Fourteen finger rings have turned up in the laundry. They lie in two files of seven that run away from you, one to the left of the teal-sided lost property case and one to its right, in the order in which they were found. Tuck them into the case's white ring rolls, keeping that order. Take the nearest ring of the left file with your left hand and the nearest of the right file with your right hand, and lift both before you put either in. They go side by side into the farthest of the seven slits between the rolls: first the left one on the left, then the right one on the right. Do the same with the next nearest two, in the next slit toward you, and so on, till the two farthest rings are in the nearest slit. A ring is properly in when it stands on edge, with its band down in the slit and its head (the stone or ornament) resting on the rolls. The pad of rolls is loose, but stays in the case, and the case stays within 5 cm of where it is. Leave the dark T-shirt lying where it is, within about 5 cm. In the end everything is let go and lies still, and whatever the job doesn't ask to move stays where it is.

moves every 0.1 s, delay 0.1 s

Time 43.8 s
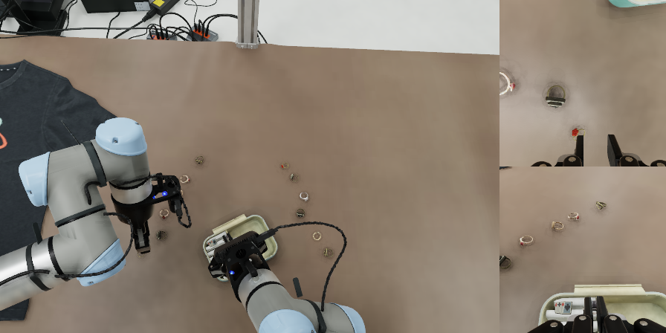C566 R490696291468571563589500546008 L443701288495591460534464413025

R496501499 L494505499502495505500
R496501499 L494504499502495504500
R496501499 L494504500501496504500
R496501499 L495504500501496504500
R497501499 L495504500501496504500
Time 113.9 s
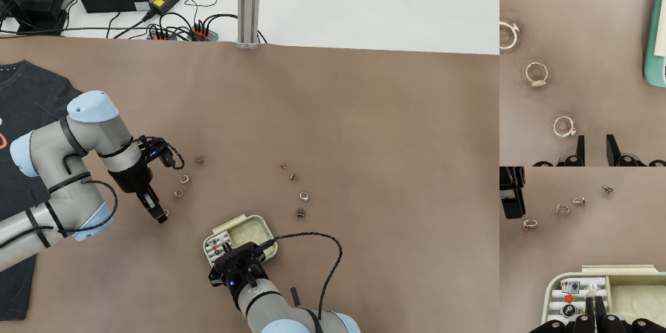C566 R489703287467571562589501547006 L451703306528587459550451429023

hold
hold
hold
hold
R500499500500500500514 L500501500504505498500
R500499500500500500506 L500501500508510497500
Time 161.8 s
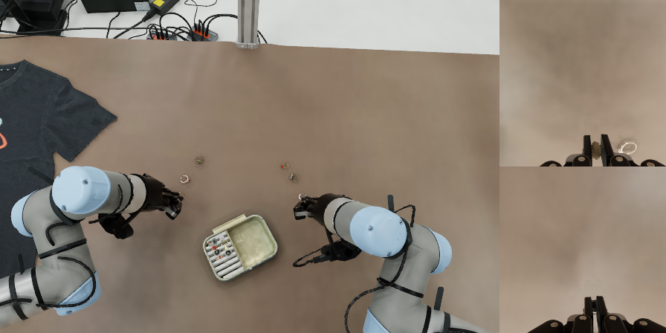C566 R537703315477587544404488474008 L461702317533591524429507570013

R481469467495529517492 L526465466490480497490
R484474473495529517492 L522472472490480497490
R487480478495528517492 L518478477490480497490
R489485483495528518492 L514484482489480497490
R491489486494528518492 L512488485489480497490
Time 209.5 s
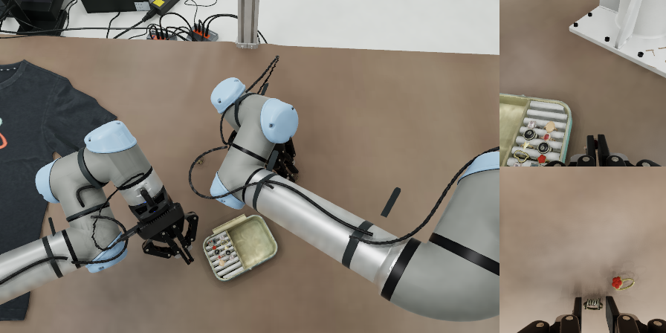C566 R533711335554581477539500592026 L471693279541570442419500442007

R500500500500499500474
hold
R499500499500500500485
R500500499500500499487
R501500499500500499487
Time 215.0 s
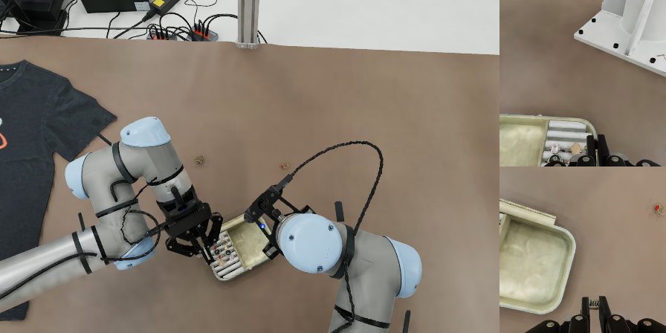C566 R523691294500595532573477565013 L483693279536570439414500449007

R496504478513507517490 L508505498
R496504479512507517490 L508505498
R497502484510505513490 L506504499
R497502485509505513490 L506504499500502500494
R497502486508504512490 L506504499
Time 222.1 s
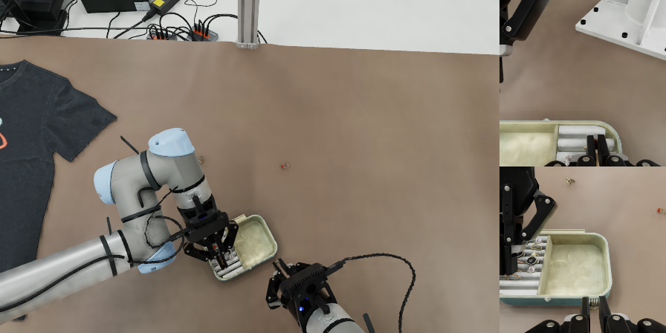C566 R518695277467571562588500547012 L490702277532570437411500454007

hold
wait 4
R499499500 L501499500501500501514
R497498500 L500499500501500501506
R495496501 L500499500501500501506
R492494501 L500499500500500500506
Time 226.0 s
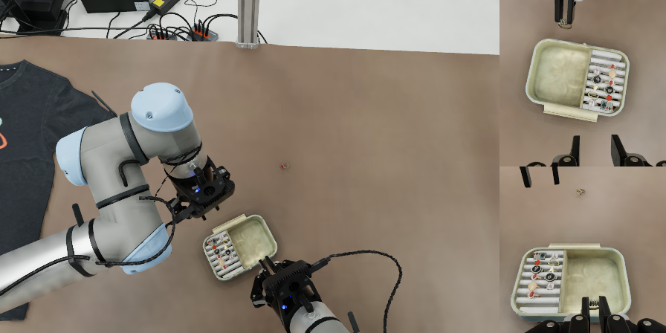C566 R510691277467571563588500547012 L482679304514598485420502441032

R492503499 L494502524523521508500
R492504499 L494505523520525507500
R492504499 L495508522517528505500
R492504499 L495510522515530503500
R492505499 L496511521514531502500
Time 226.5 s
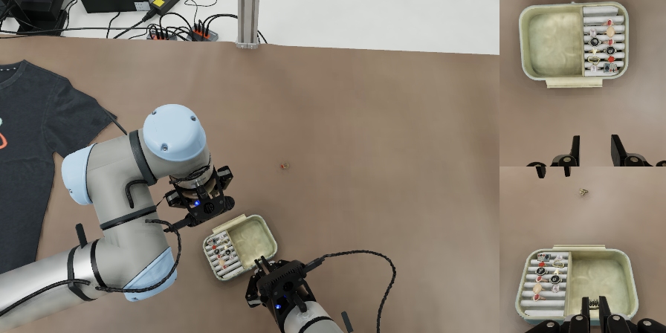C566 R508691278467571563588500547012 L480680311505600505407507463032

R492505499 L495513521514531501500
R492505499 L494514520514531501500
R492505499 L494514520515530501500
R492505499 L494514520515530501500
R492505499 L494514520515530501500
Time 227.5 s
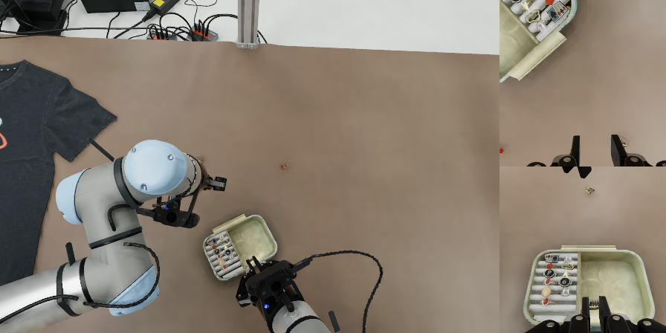C566 R503694278467571563588500547012 L477687323513595529403505525032

R492505499 L493515520502504501500
R492505499 L493514521
R492505499 L493514521
R492505499 L494513521
R492505499 L494513521
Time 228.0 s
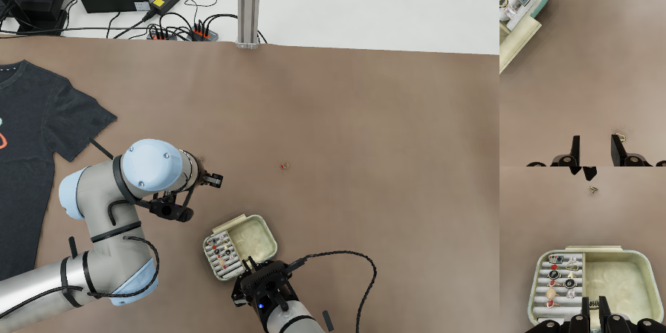C566 R501695278467571563588500547012 L475692328513595530404504529032

R492505499 L494513521
R492505499 L494513521
R492505499 L495513521
R492505499 L495512520
R494504499 L496510516
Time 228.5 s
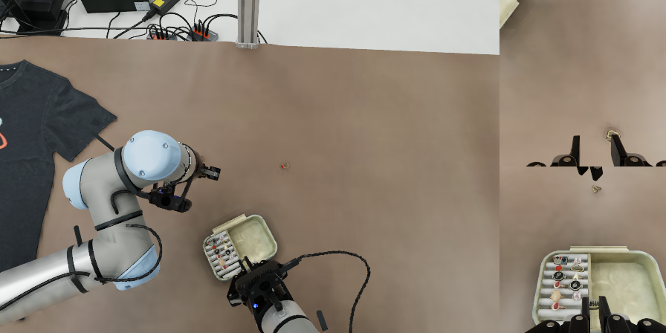C566 R499696278467571563588500547012 L473696334513595530404504529032

R494504499 L496509515
R495504499 L496508514
R495504499 L496508514
R495504499 L497508513
R495504499 L497507513
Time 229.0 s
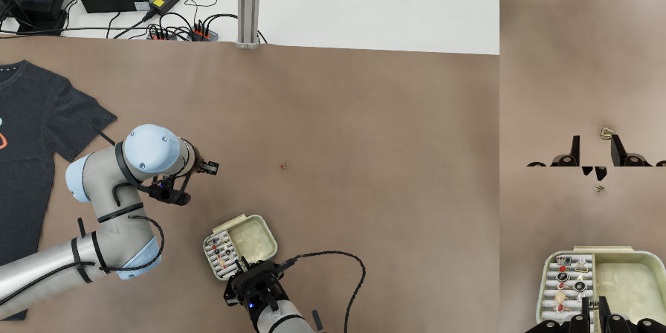C566 R497697278467571563588500547012 L472698338513595530404504529032

R496503499 L497507512
R496503498 L497506511
R496503498 L497506511
R496503498 L498505510
R497503499 L498505509
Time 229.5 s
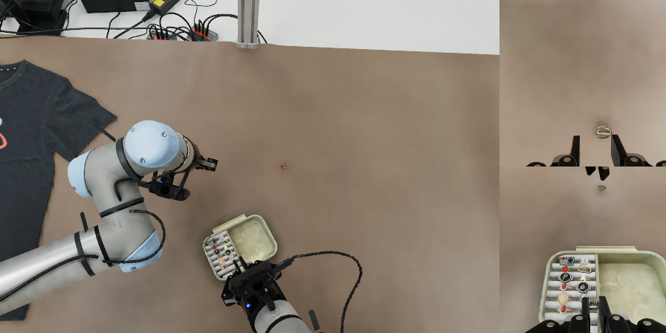C566 R496698278467571563588500547012 L471700341513595530404504529032

R497502499 L498505509
R497502499 L498504508
R497502499 L498504507
R498502499 L498503506
R498502499 L499503506
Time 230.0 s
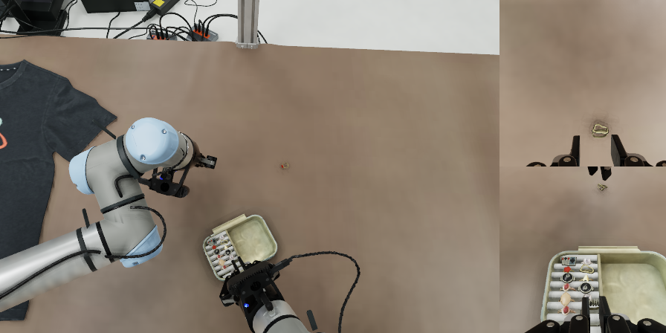C566 R496698278467571563588500547012 L471702343513595530404504529032

R498502499 L499502506
R498502499 L499502505
R498502499 L499502505
R498501499 L499502505
R499501499 L499502505
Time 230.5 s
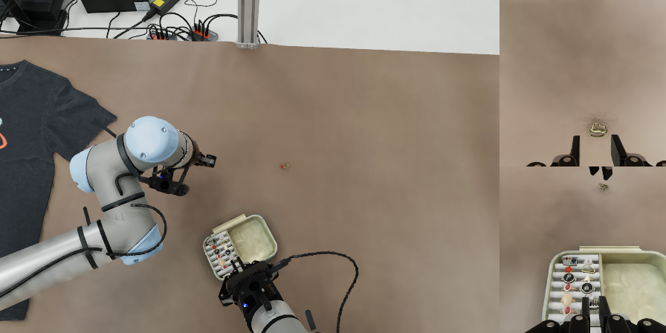C566 R495698278467571563588500547012 L471702344513595530404504529032

R499501499 L499502505
L499502505
R499501499 L499502505
L499502505
R499501500 L499502506
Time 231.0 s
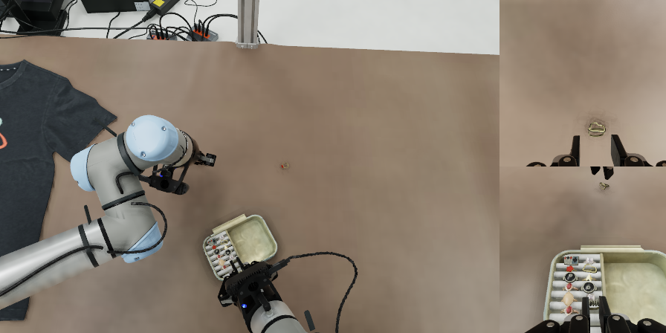C566 R495699278467571562588500547012 L470703345513595530404504529032

L499502505
L499501504
L499501503
L499500502
L499500502
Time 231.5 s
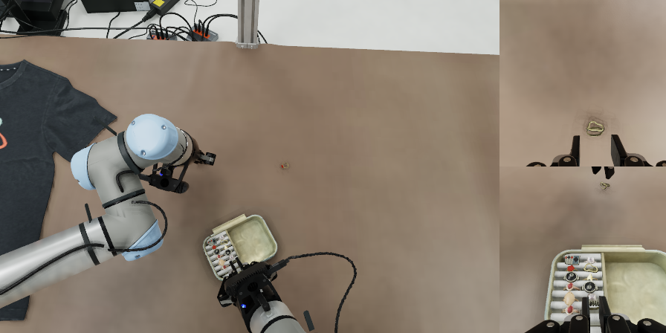C566 R494699278467571562588500547012 L470703346513595530404504529032

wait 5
R500500500
R499501500
R499502500
R499503501
R499504501
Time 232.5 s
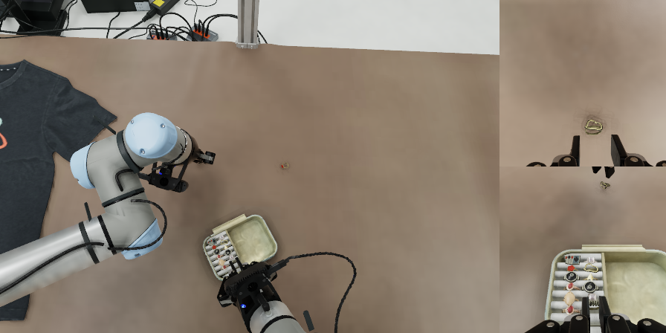C566 R494699278467571562588500547012 L470703346513595530404504529032

R499504501
R499504501
R499504500
R500504500
R500504500
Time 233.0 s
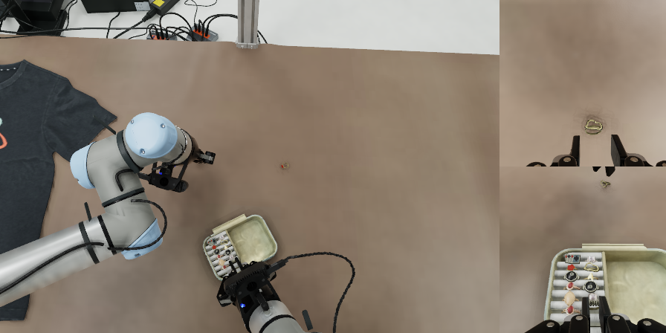C566 R494700278467571562588500547012 L470703346513595530404504529032

R500504500
R500504500
R500504500
R500504500
R500505500
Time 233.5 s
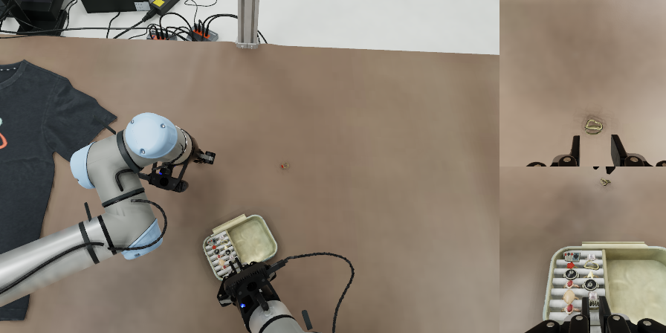C566 R494702278467571562588500547012 L470703346513595530404504529032

R500505500
R499504500
R499503500
R499502500
hold
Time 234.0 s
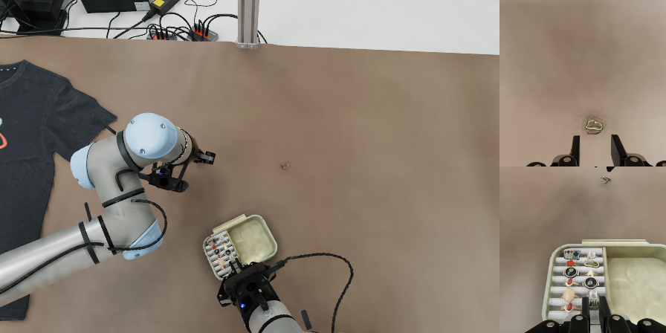C566 R494703278467571562588500547012 L470703346513595530404504529032

hold
hold
hold
R500500500500501500514
R500500500500501500506
R501500500500501500506 L500501500501501500500
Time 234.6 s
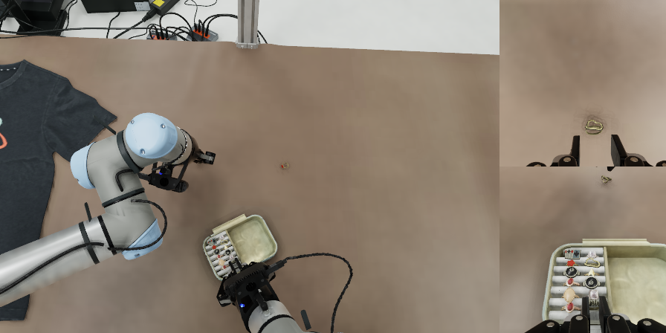C566 R494703278467571562588500547012 L470703346513595530404504529032

R501500500500500500506
R501494500
R501488501
R501484502
R503482506500499498506
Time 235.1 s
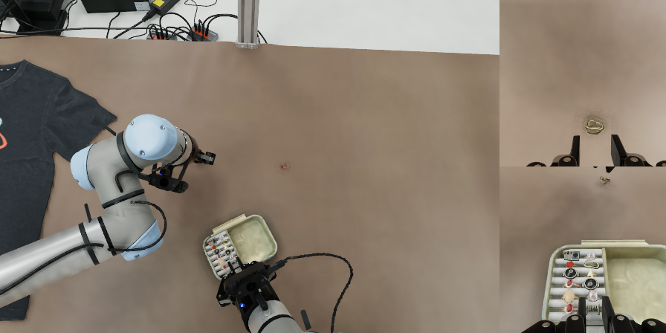C566 R494701278467571563589500546018 L470703346513594531405504529032

R505482510500498497506 L500501500500501500500
R507482513500497496506
R508483515500497495506
R509483516500497495500
R509483517500497494500
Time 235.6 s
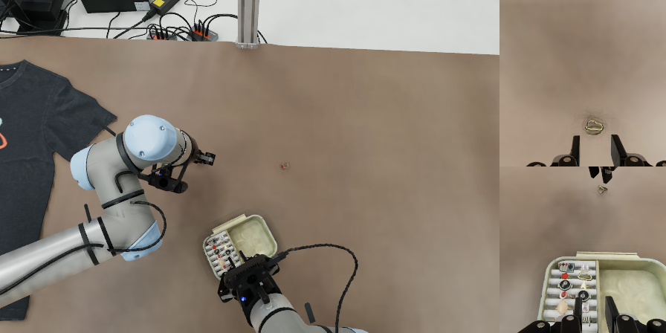C566 R496696281468572562588497548025 L470704346513594531405504530032

R507486514500497495500
R507486515500497495500
R507486515500497495500
R508485516500497495500
R508484517500496495500
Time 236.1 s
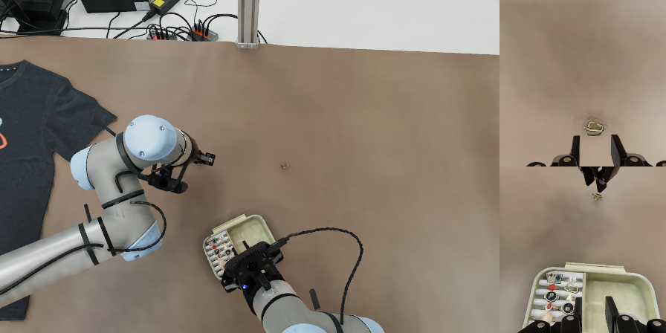C566 R498692286471573561586492551025 L470704346514594530405504530032

R509484517500496495500 L500500500501501500500
R509484518500496495500
R509485517500496495500
R509484517500497495500
R509484517500497495500
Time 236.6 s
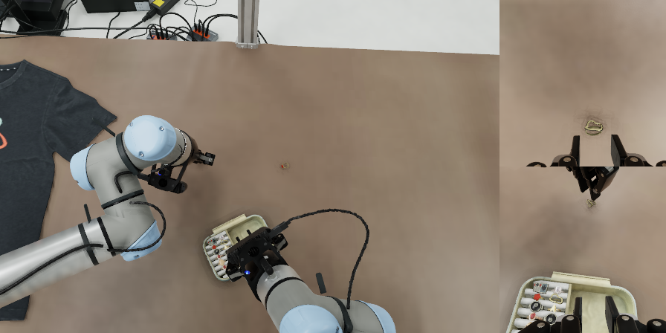C566 R500688291472575560583488554025 L470704346514594531405504531032

R509484517500497495500
R508484518500496495500
R508483518500496496500
R508483518500496495500
R507484517500496496500
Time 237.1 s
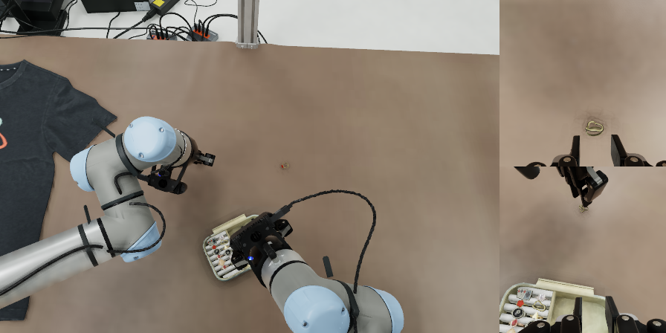C566 R503683296474576559581483557025 L470704346514594531405504531032

R508485517500494493500
R508486518500492490500 L500500501500501500500
R509488519500490487500
R509490520499489485500 L500501501
R509494520499488484500 L500501501501501500500
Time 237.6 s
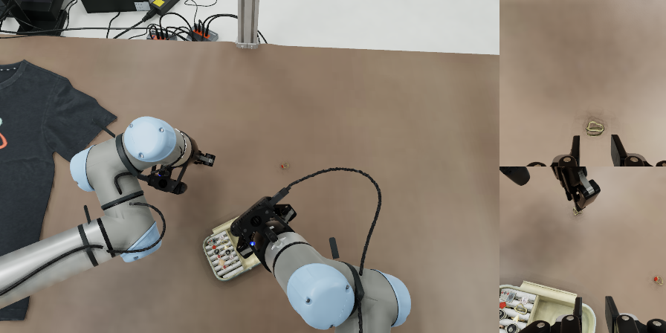C566 R506680302478579557574476563025 L470704346514594531405504532032

R509497520499488483500
R509501520499487483500 L499500501501501501500
R510505520498487483500
R510509520498487483500 L499501500501501501500
R510511519497487484500
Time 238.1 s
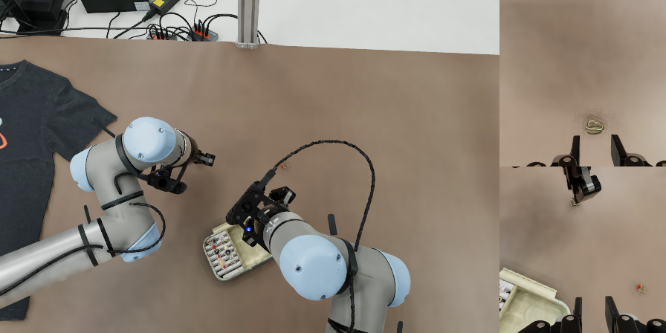C566 R508680308485583554560464572025 L470704347514594532406503533032

R509512519497487484500
R509512518497486484500 L501501499501501500500
R509513518497486484500
R509513518497486484500 L501500499501502500500
R509513518496486484500
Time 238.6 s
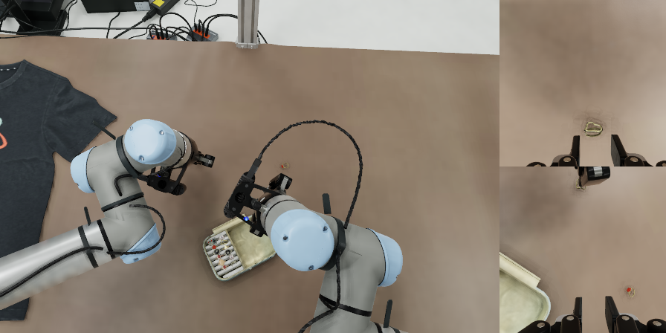C566 R511683313492586550543458580025 L470704346514594533406502534032

R509513518496486485500
R509513518496486485500 L500500500
R509513518496486485500
R509513518495486485500 L500501500500501500500
R509513518495486485500
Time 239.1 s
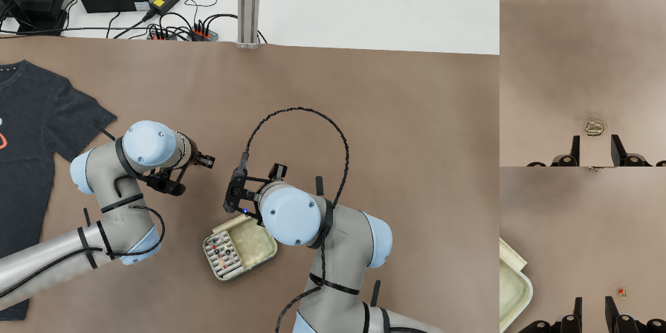C566 R514687318499589546524456587025 L470704346514593533406502535032

R509513518495485485500
R509513518495485485500 L499502500501501500500
R509513517494485486500 L499502500
R509513517494485486500
R509513518494485486500 L500501501501501500500
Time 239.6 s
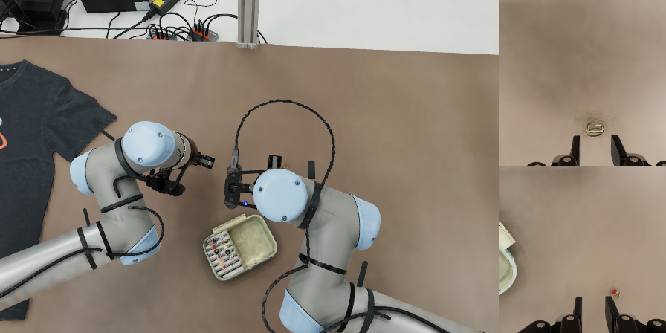C566 R516691323506591541503458591025 L470705346515593533407502536032

R509513518494485486500
R509513518493485486500 L500500501500502500500
R509512518493486486500 L500500500
R509512518493486486500 L500500500500502501500
R509512518493486487500
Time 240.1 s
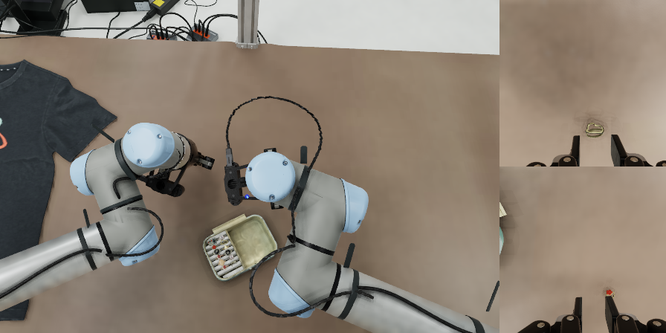C566 R519695328514592537484466592025 L470705346515593534407501538032

R509512518492485487500
R509512517492485487500 L500500501501501500500
R507510514494488490500
R506509513494489491500
R506508512494490492500 L500500500
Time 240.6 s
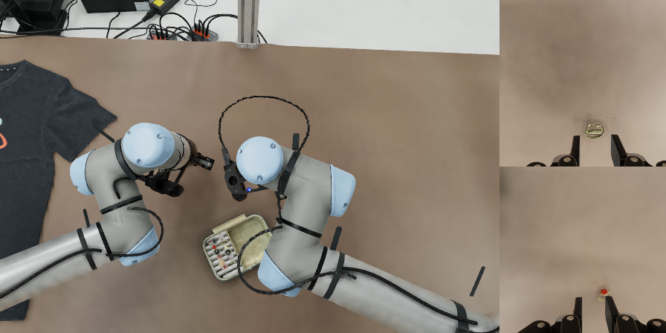C566 R521699333521592533467475591025 L470705346515593534408501539032

R506508511494491492500
R506507511494491493500
R505507511495492493500 L500501499
R505507511495492493500
R504506510496493494500 L501501499500501500500
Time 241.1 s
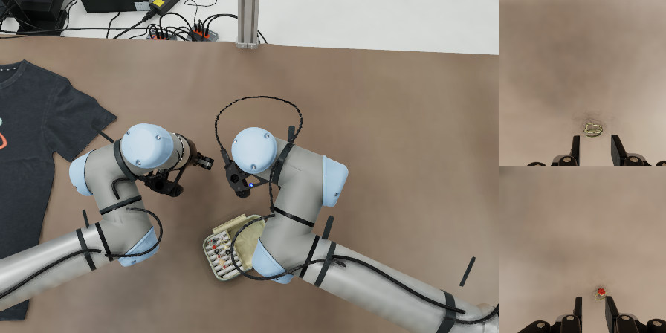C566 R523701336525592529457484589025 L470705347515593534408501539032

R504506509496493494500
R504505508496494495500
R503504507496494496500
R503504507496495496500
R503503506497495496500
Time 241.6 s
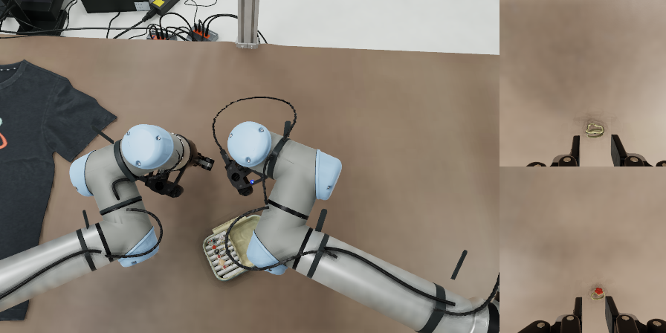C566 R524703339529592528450490586025 L470705346516593534408501540032

R503503506497496497500
R502503505498496497500
R502502505498497498500
R501502504498497498500
R501502504498497498500 L500500500501500500500
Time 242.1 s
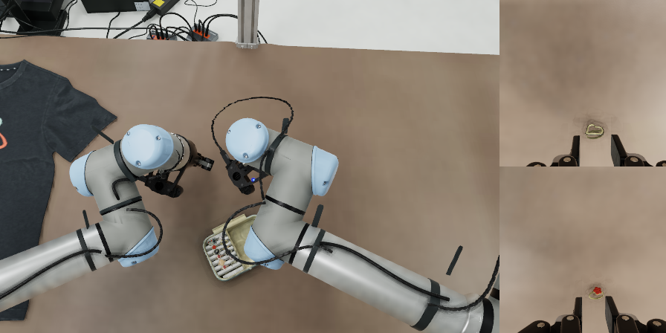C566 R525704340531591526446494584025 L470705346516593534408501540032

R501502504498497498500
R502502504498497498500
R502502504498497498500
R502502504498497498500
R502502504498497498500
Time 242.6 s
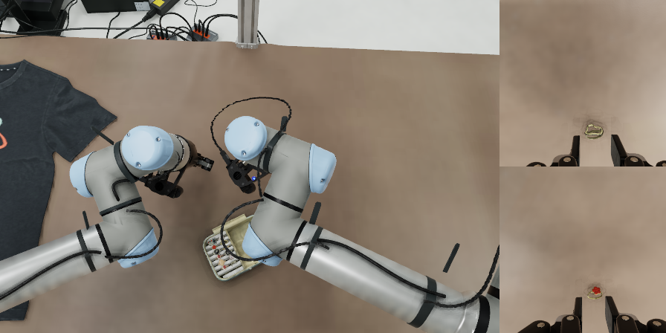C566 R525705341532591526444497583025 L470705346516592535408500540032

R501501504498498498500
R501501504498498498500
R501501504498498498500
R501501503498498499500
R501501503
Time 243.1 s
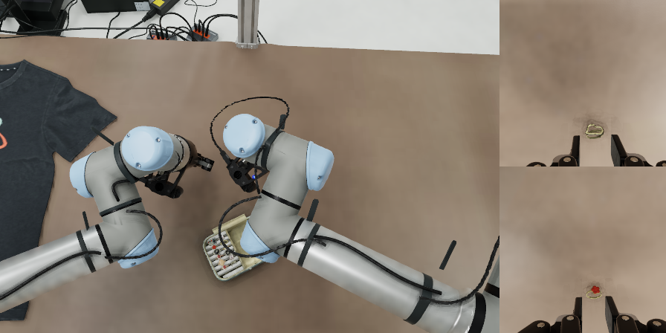C566 R526705342533591525442499581025 L470705346516592535408500540032

R501500502
hold
hold
hold
hold
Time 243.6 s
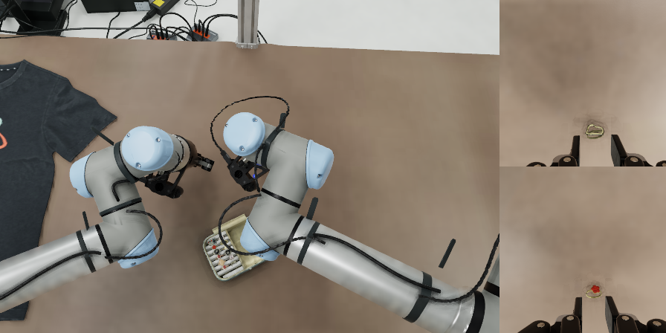C566 R526705342533591524441500581025 L470705346516592535408500540032

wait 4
R499503500500503500488 L500503501500501501500
R498506500500507500488 L500505502
R498507500500508500488 L500507502
R498508500500510500490 L501507502
R498509500500510499500 L502507502500502500500
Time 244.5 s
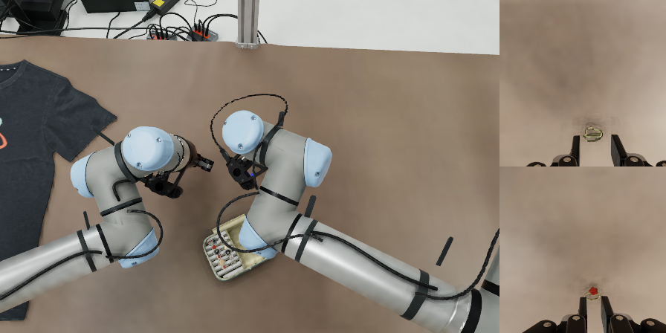C566 R526707342534591522445500584012 L470707347515593535409500541032

R499508500500510499500 L502507502
R499508500500509499500 L502507501
R499507500500506500500 L502506501
R500506499500504500500 L502506500
R500506499 L502505500
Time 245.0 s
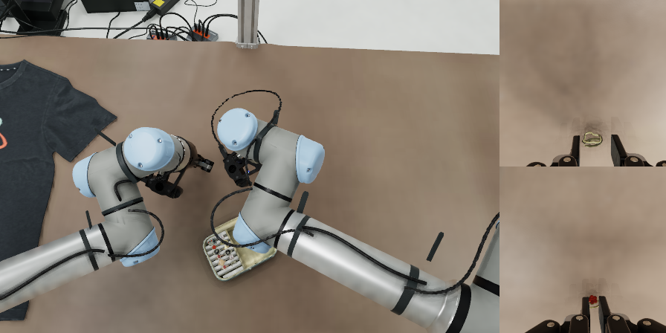C566 R525709342536591519453500588012 L470709347515593534409499542032

R500505500 L502505499
R500505500 L502505499
R500505499 L502504499
R499505499 L502504499
R499505499 L502504500
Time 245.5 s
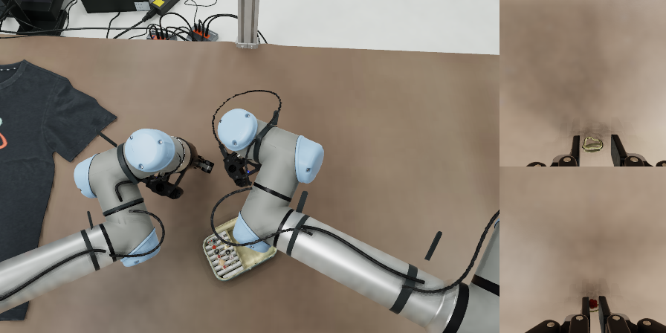C566 R525710343536591519453500588012 L470710347515593534409500542032

R500504499 L502503500
R501503499 L502502500
R501502499 L502501499
R502502500 L502500499
R503502500 L502500499
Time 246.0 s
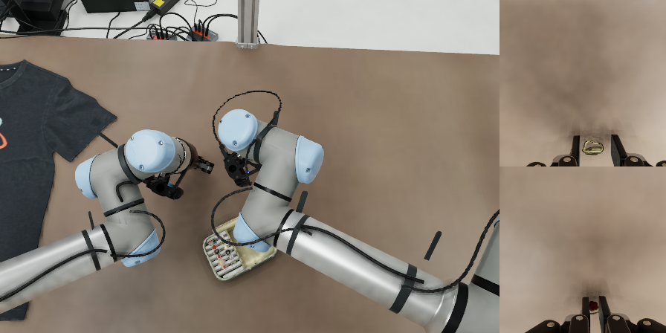C566 R525711343536591519453500588012 L470711347516593534409500542032

R504502500
R504502500
R504502500
R504501500
R503501500
R503501500
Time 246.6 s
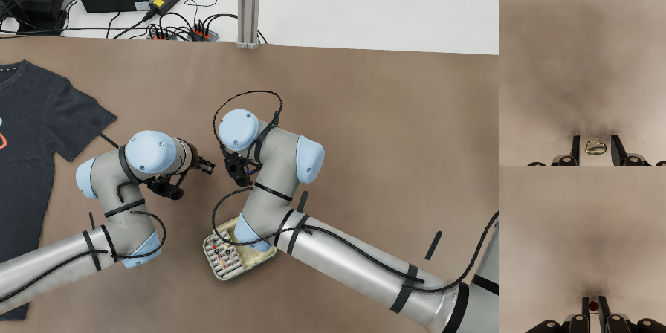C566 R526711343536591519453500588012 L470711347516593534409500542032

R502501499
hold
hold
hold
hold
R500500499500500500487 L500500500500500500469
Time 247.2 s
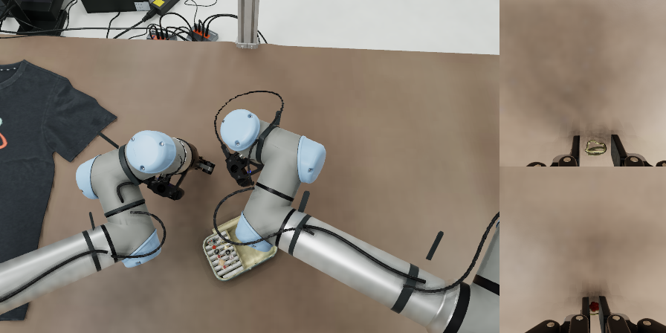C566 R527711343536591519453500588012 L470711347516593534409500542032

R500500499500500500487 L500500500500500500469
R500500500500500500487 L500500500500500500469
R499500500
R500501499500500500490 L499500500500500500476
R500501499500500500491 L500498500500500500482
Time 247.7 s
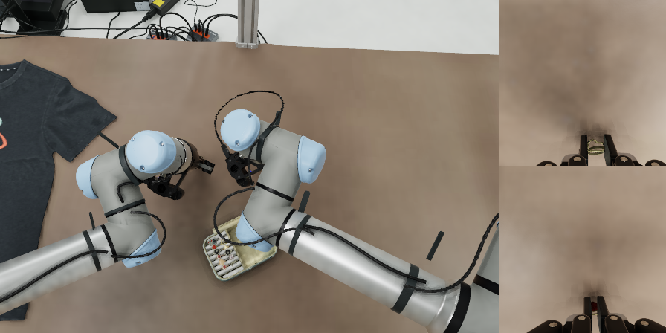C566 R526711343536591519453500588009 L470711347516593534409500542019

R500501499500500500491 L500498500500500500482
L499499500500500500482
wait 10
R500493497 L502492498
R499486496 L502484495
R498474482502504504491 L506472481
R495464470505507508491 L509463468
R494457457507510512491 L513455455
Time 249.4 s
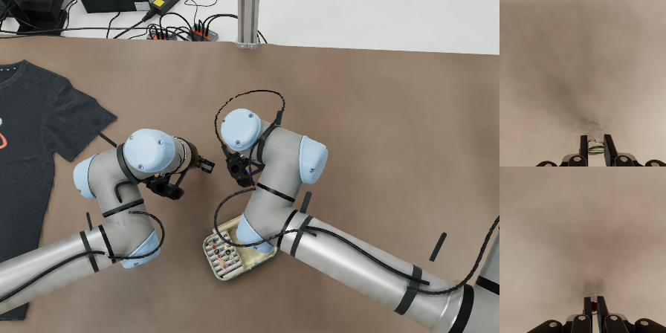C566 R527707341535592519455499589009 L471706345516592535409500542019

R493453446508512514491 L516452445
R492450440508514515491 L517449439
R492449437507515516491 L518448436
R493454441507516516491 L516454442
R493459447507516516491 L514461448
